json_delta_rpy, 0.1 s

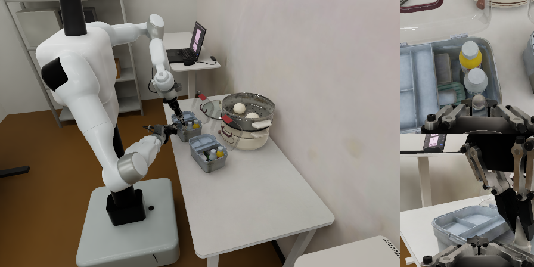R 351 154 98, 50 84 -20, 86 -51 0, 0. L 384 109 121, 33 2 -94, 8 -100 0, 19. Camera 268 -931 822, 16 79 -59, 98 -20 0

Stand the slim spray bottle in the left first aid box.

{"left": {"position": {"x": -0.6, "y": 0.0, "z": -6.1}, "rotation": {"roll": -0.1, "pitch": 0.3, "yaw": 0.4}, "grip": 0.07}}
